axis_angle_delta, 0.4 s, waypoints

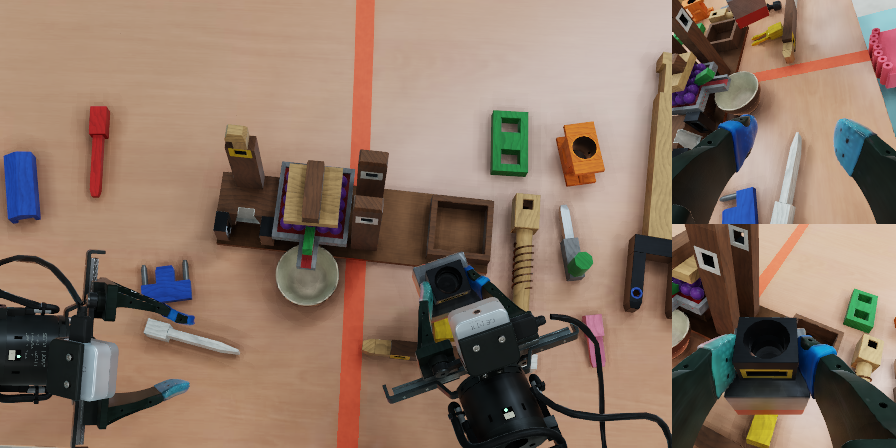R 234 -90 104, 90 31 -31, 35 -94 8, 32. L 170 143 100, 7 -92 -39, -95 6 -31, 48. Camera 44 4 914, 29 1 -96, 3 -100 0

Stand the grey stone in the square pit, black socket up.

right position: 3.8 -2.3 -0.2; rotation: 0.36 -0.03 -0.93 16.3; gripper: 0.0
left position: 0.0 0.0 0.0; rotation: -0.48 0.09 -0.87 0.1; gripper: 4.6
